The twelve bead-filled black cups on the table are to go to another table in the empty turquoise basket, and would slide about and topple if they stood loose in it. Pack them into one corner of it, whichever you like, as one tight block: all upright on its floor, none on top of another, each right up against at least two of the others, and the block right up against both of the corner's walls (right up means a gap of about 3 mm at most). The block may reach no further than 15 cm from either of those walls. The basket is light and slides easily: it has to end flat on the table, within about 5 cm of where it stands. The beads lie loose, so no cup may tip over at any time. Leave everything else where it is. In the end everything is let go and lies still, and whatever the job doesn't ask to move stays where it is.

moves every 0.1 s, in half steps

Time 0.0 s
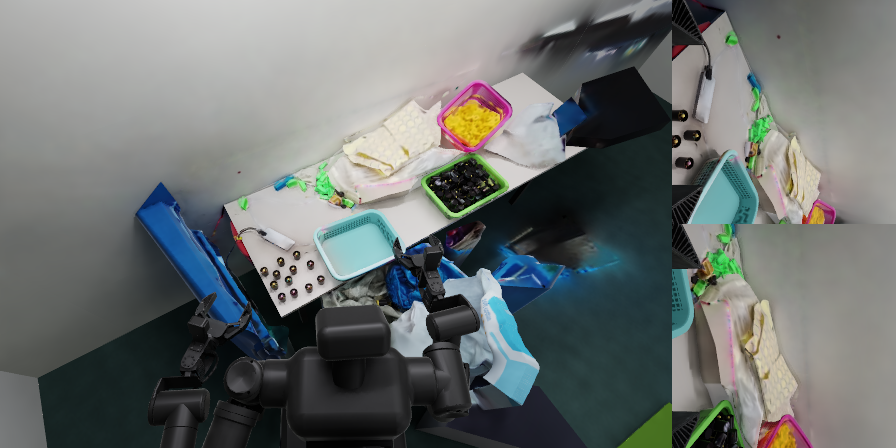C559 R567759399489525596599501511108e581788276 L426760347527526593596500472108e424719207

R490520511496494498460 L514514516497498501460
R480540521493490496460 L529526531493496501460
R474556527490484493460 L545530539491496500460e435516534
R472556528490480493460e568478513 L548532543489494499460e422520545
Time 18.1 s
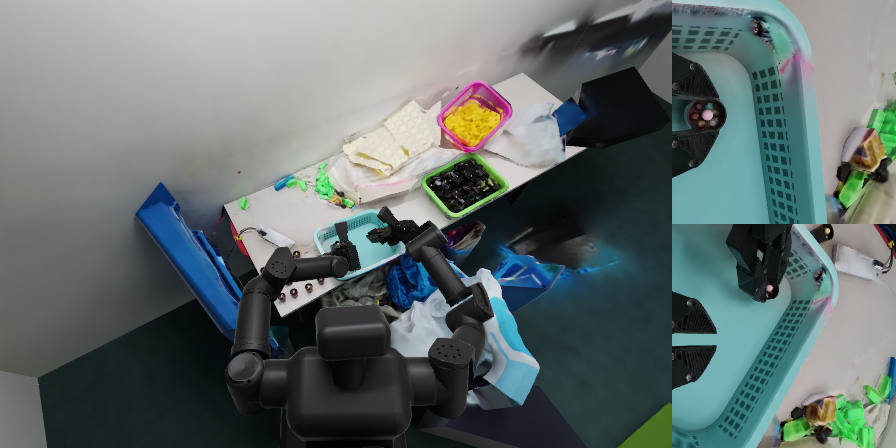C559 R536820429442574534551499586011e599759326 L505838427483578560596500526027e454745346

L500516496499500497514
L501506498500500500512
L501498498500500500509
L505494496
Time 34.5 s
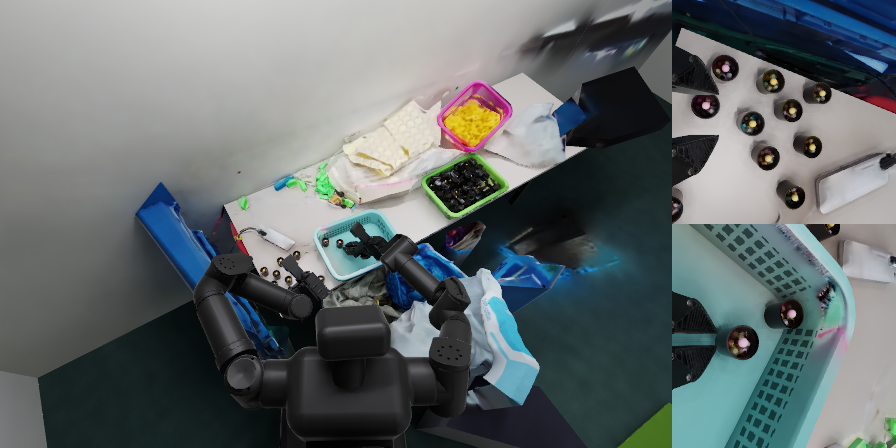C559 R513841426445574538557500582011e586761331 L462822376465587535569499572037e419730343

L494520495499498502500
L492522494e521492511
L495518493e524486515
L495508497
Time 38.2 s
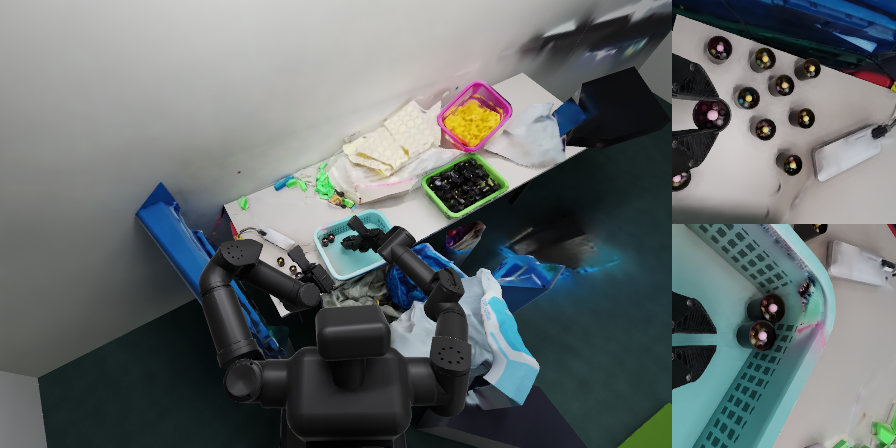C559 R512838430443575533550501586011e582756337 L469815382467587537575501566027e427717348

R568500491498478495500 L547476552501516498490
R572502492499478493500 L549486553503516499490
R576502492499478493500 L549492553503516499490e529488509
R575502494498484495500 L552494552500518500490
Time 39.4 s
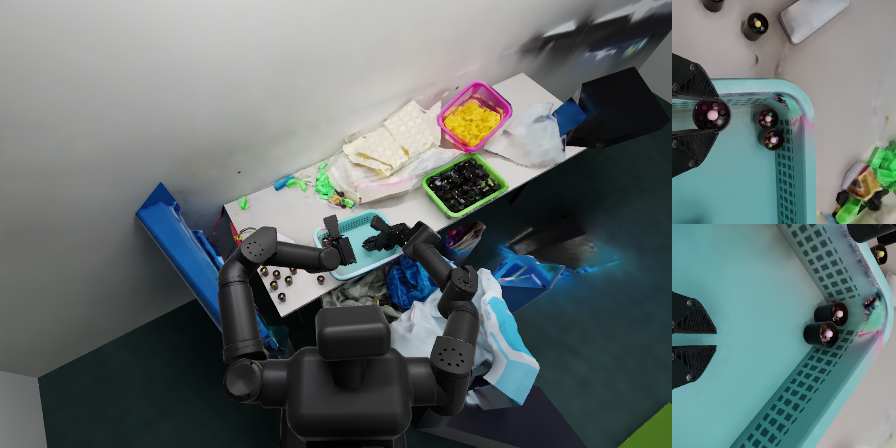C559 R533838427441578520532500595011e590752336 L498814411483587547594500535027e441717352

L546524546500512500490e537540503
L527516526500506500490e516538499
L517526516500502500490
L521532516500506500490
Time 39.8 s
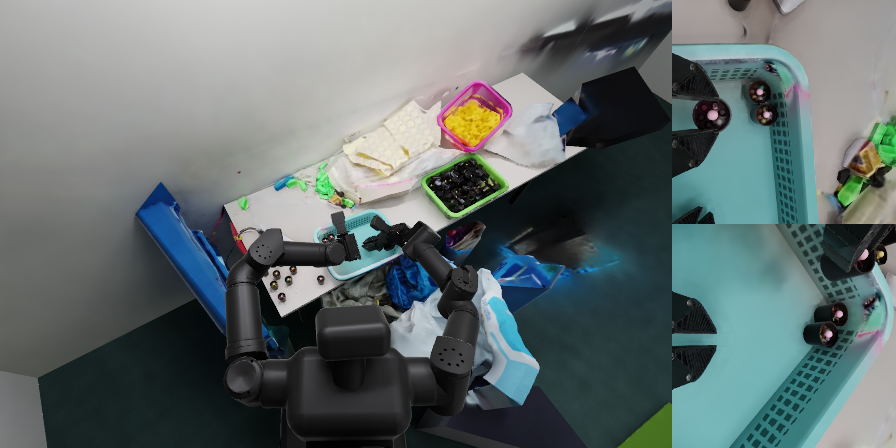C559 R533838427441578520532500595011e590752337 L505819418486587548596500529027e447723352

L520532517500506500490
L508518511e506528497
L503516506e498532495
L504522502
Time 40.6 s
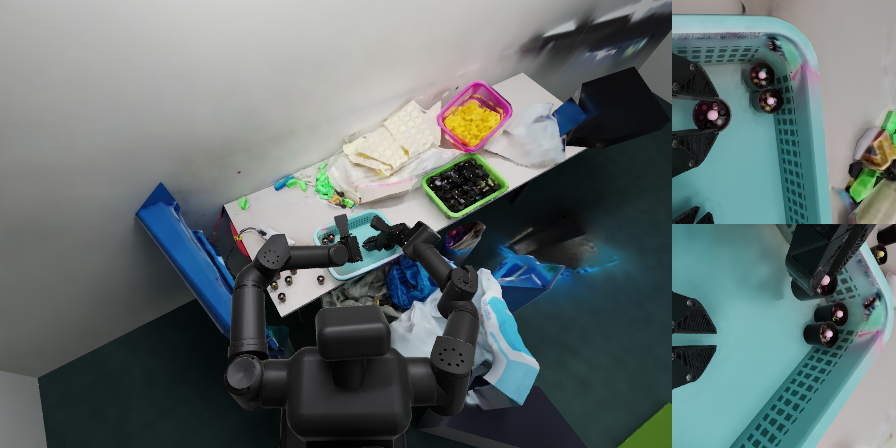C559 R533838427441578520532500595011e590752337 L507827420486586548596500527027e450731351

L504512502e497526494
L503514499498500499490
L499510502
L504502502
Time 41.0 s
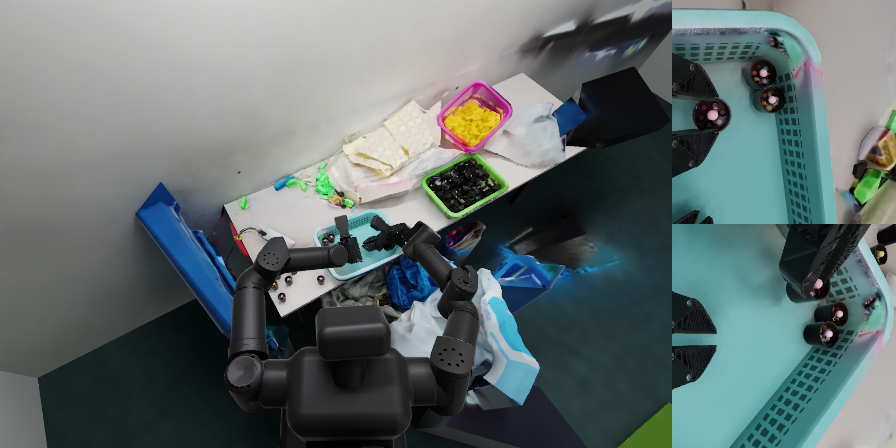C559 R533838427441578520532500595011e590752337 L507829420486587548596500527027e450735350

hold
hold
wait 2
L499518502
L499538502
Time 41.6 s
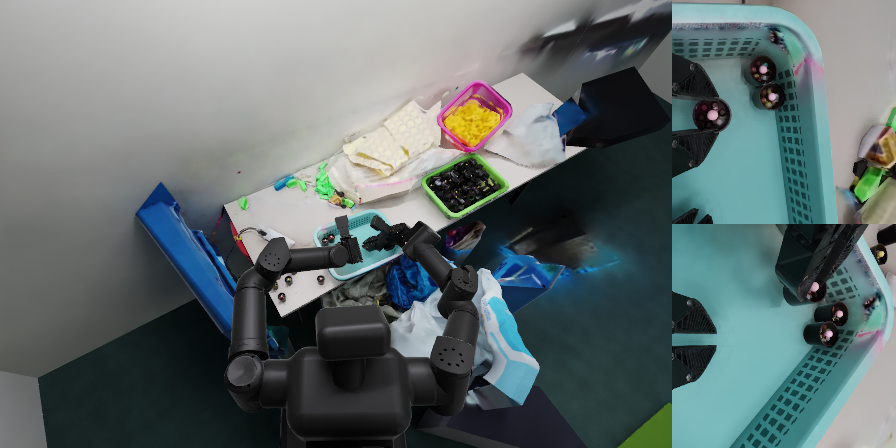C559 R533838427441578520532500595011e590752337 L507830421487587548596500527027e451735350

L496546498
L499540497
L498528499e501532489
L499522497e497530489
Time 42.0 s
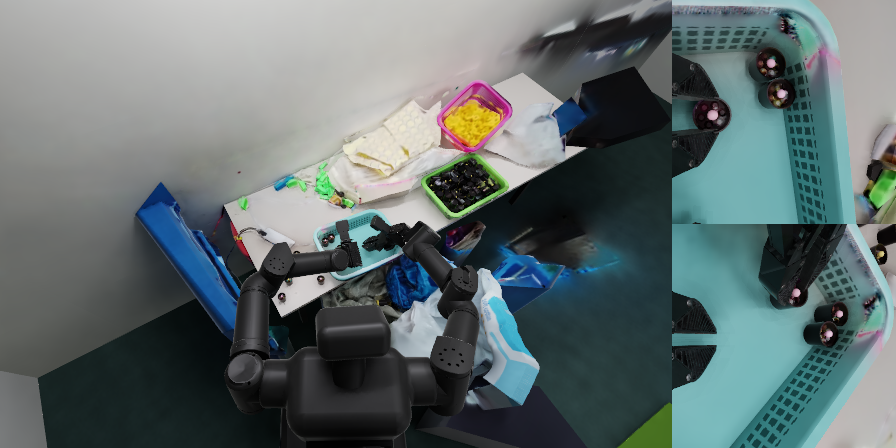C559 R533838427441578520532500595011e590752337 L508838421487586549597500526027e454741348

L497514496499498497514
L498506499501500498512
L499498502500500500509
L499494497
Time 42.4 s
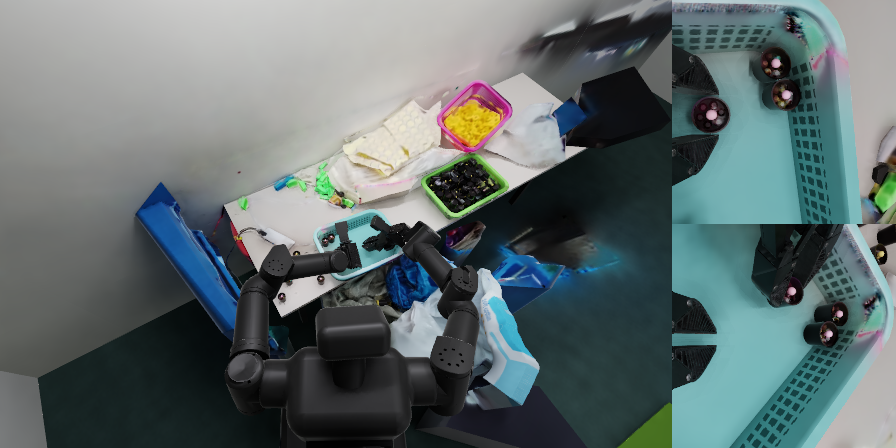C559 R533838427441578520532500595011e590752336 L507839420487586548597500526037e453742347

L501470494
L503446490e469488504
R485502490 L502428496e463482506
R468504479 L504426497
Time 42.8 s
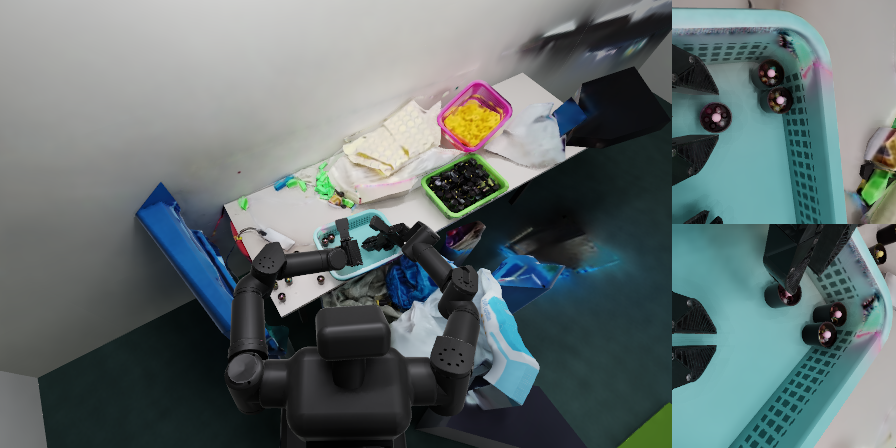C559 R531838427441578520533500595011e591752336 L507829418486587548596501526037e448740348

R466506475 L504436500504502497500
R460508472 L496436491507502499500
R452510470 L487436477508504502500
R463508476 L494456486504504500500
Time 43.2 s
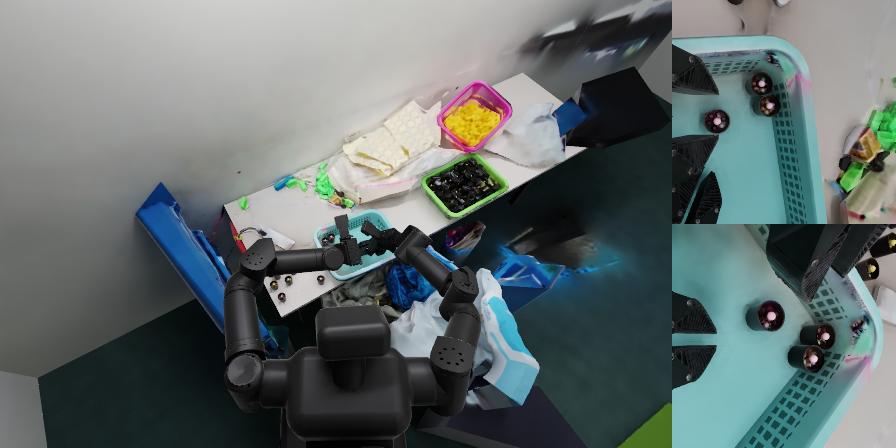C559 R523839422441578520532500595011e591753335 L506817416487585552597500524037e441735349

R466508482 L486474475507504499500
R464510488 L473478457509504500500
R452510488 L466488439510506503500
R459510497 L468492440510506503500
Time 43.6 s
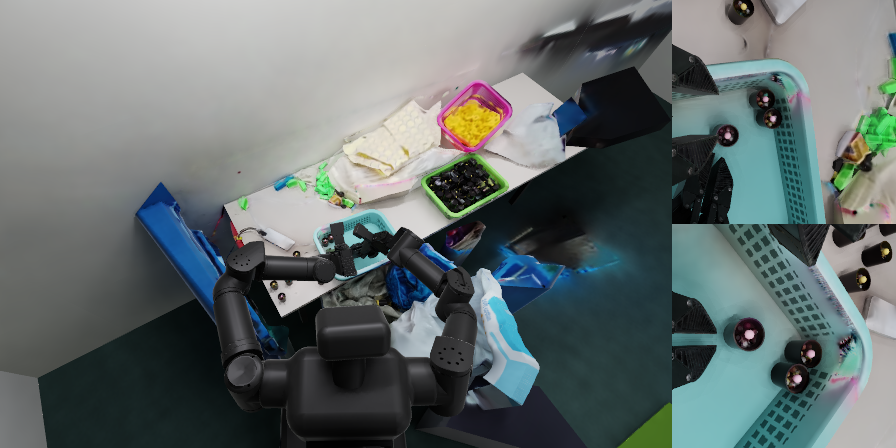C559 R515840420441578520532500595011e588755335 L502813407488580558598499521037e432734347

R471508503 L468500436510506503500e460488490
R477506506 L465504437511506501500e466486491
R475502509 L464504439512508504500
R470500509 L463506438510506503500
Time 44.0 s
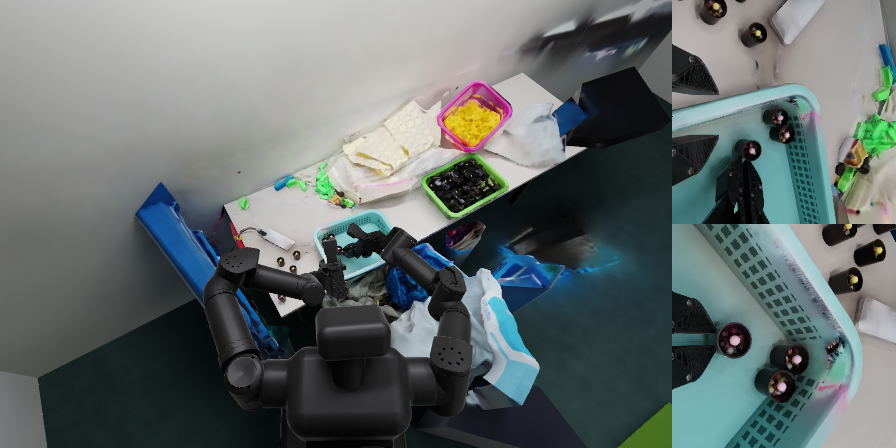C559 R510841421441578519532501595011e583755337 L495812396490575566599499517037e425733345

R469500511 L467516438508506502500
R469500511 L466530439507504504500e485510490
R471500508 L471542451505504503500e500514496
R474500507 L482544466504504502500
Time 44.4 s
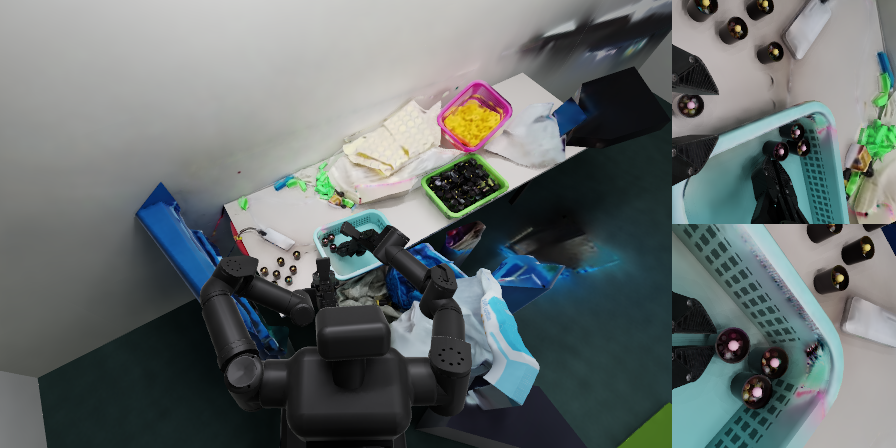C559 R503841423441578519532501595011e577755338 L490817386491570570599499513037e422735343

R481500506 L488540476504502502500
R491500504 L492524485
R495500504 L496522491
R496502503 L496520498
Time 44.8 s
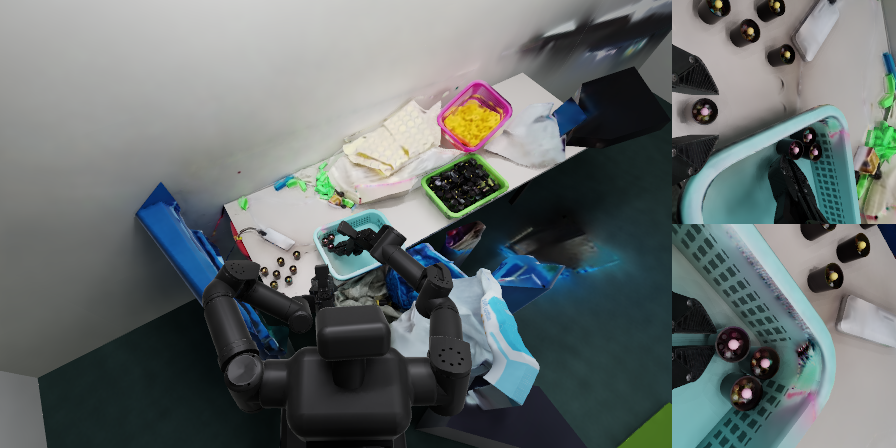C559 R501841423441578520532501595011e574755339 L489823384491569571599500513037e423739342

R495500502 L497524496e515502506
R495500502 L499518497e516498508
R496500503 L498514499
R496500503 L496512500
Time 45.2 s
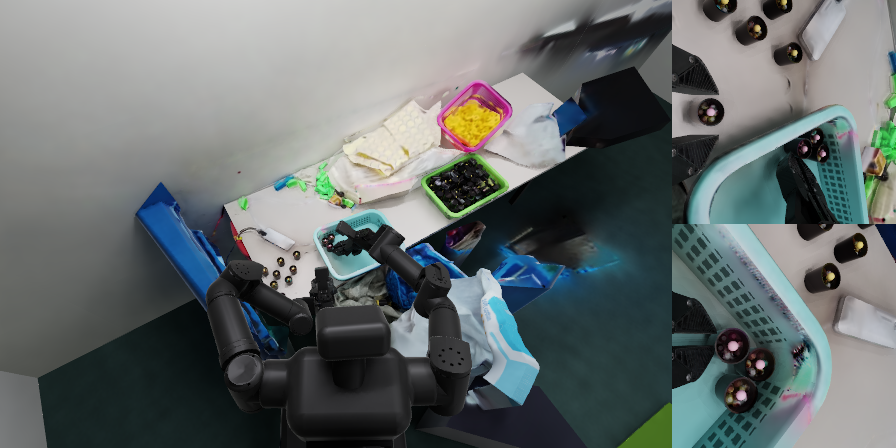C559 R500841424441578520532501595011e573755339 L488826383491569571599500513037e425740343

R496500503 L497514496
L499514497
R497500501 L501512498e514496507
L500506500e513492509
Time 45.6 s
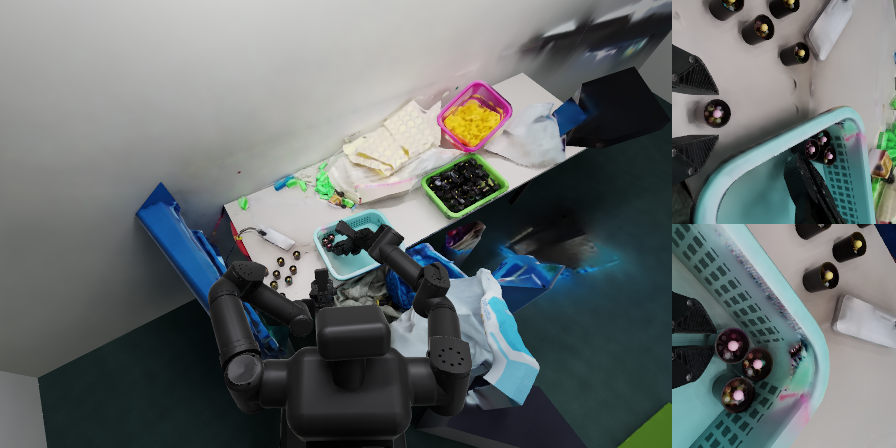C559 R500841424441578520532501595011e572755339 L488828383491570571599499513037e426740343

hold
hold
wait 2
R501500503501500498506 L498520499
R503500506501500498506 L498542499
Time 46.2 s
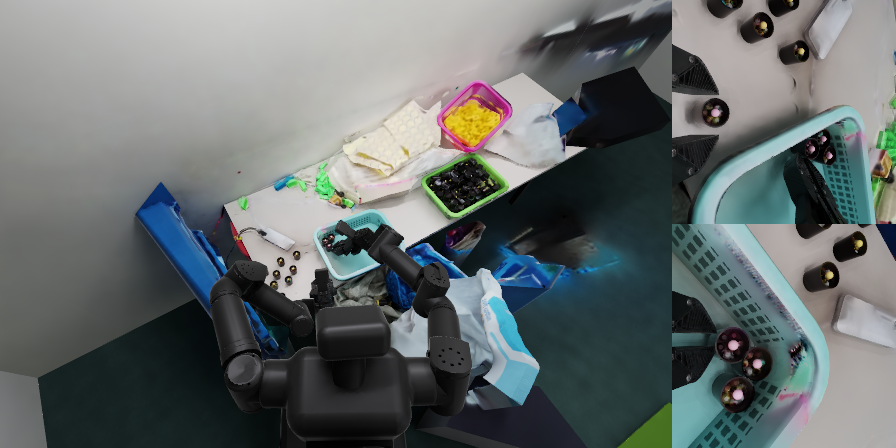C559 R500841424441579520532500595013e572754340 L488831383491569572599499513037e428741343

R500500509500500500505 L496552498
R498500508 L496548503
R489500503 L495536513
R484500501 L494524520
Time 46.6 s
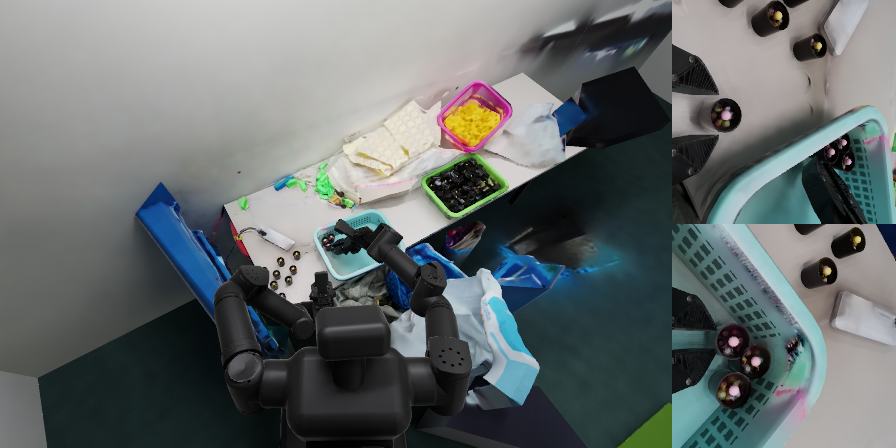C559 R499841425441578520532500595016e569754340 L487839385491569571599500513037e429746342

R483500498 L498512521
R485500499 L499506520
R491500500 L501502512500500500482
R494500499 L500500504500500500482
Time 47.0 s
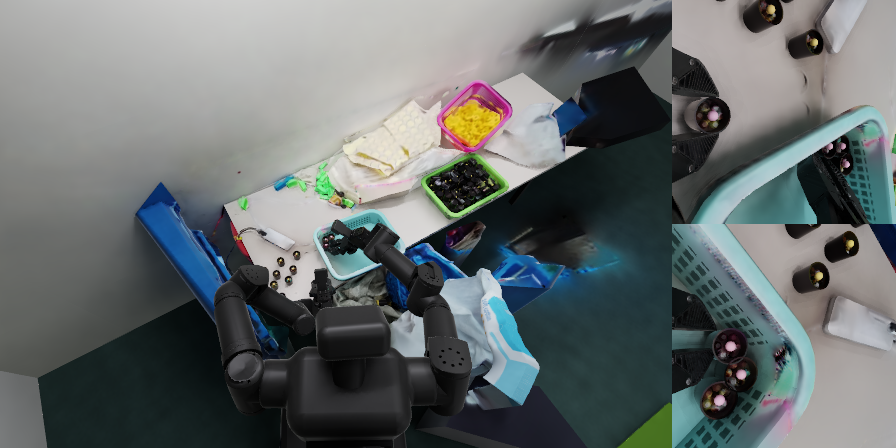C559 R496841425441578520532500595016e568754340 L487840388491569571599500513030e430746342

L500500500500500500486
L500500500500500500493e508494506
R522488498 L500498500500500500493e508492506
R542474497 L501498498500500500493
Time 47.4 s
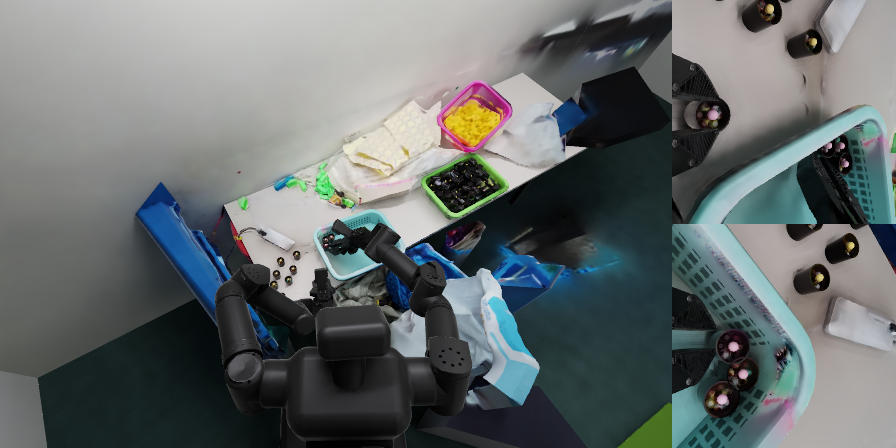C559 R498840424441579519532500595016e571754340 L487840388491569571599500513026e430744343

R564478502502508501500 L500474491
R567482506503516504500 L503450486
R564492502501520503500 L503432490
R560494502501522503500 L502426492
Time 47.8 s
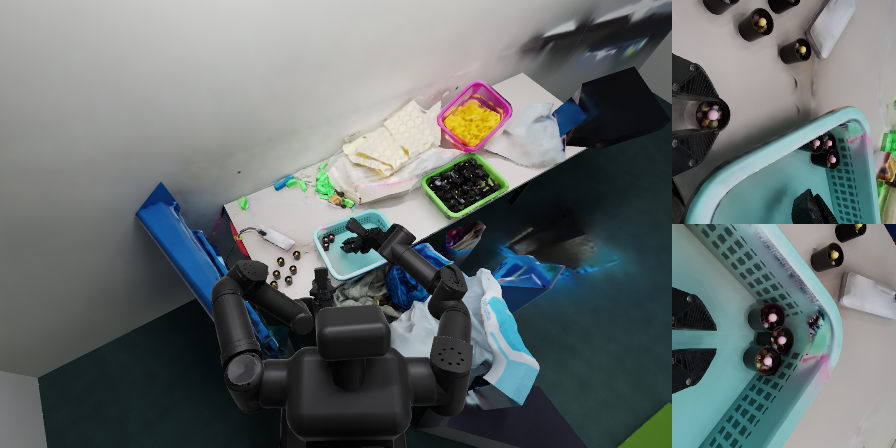C559 R511836426443578528543499590016e585754337 L487831385491570571599500513026e428739344

R543494500500518504500 L500438496500502500504
R549496501502520505500 L505438507500504500490
R557496503503526504500 L506432514500504500490
R545500501501518503500 L506448514503502499504e502450513
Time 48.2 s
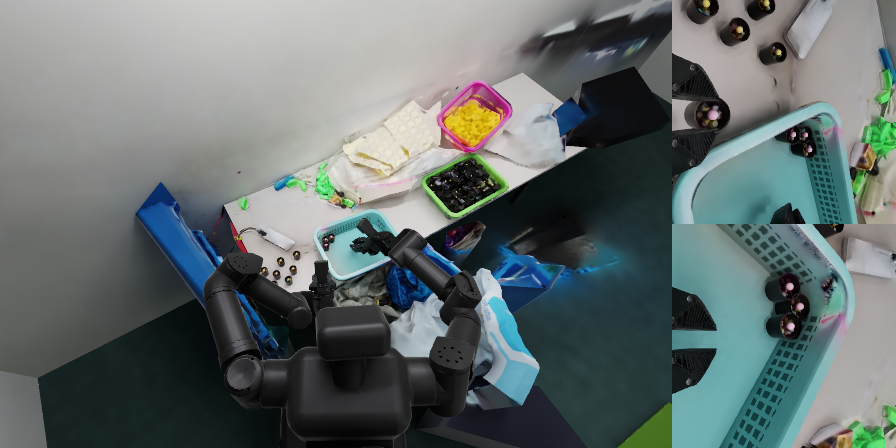C559 R522835427447576537556499583016e594756332 L488818387492570571599500511026e425730345

R543498500500516504500 L512466529503502499500e513456514
R557494503502522505500 L521472542499506502500
R577496504501522503500 L526470559502506501500
R573496502499516502500 L530476563503506499500
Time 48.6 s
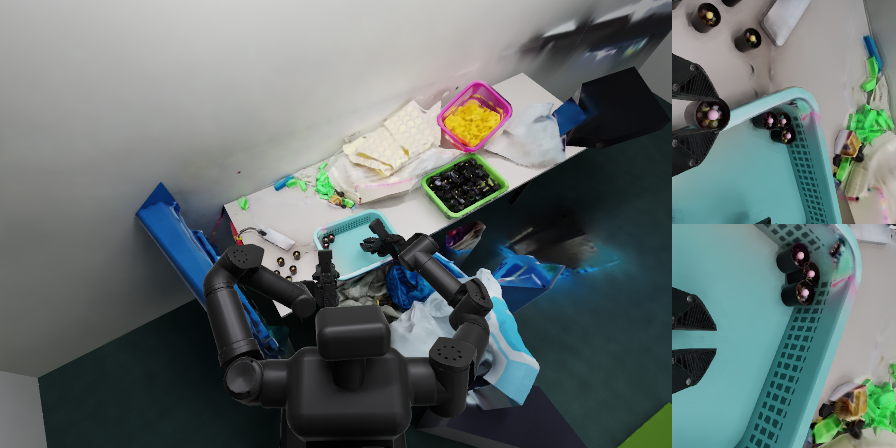C559 R533834428450574545566500575016e600757327 L493814395495570571600500507026e427724348

R542496502500508500500 L529488560502506501500
R513500500 L530488563503506499500
R496500498 L530492563501506498500
L527494564500506500500
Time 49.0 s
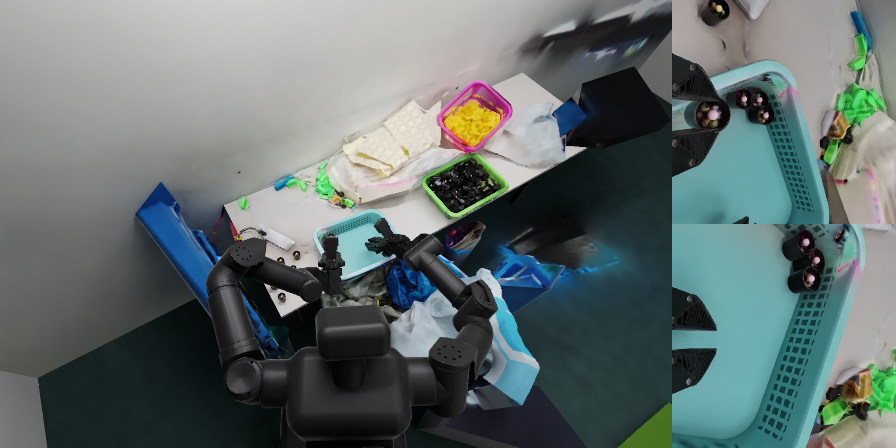C559 R537834428451574546568499573016e602757326 L499813407499570571600500501026e431721349

L529496565502506501500
L530496563503506499500
L529502560503506499500
L529508560502506501500
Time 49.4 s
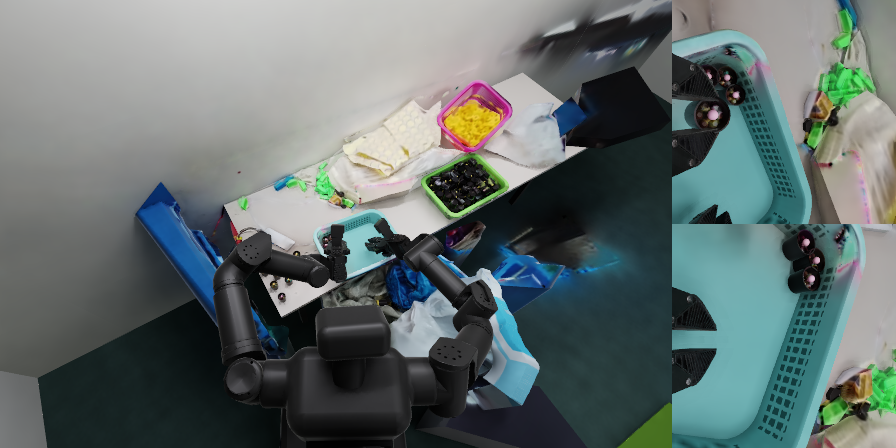C559 R537834428451574546568499573016e602757326 L505813419503569572600500496026e436721350

L528518558500506500500e529526504
L527524557500504500500e529534501
L513518532
L514522521500502500500
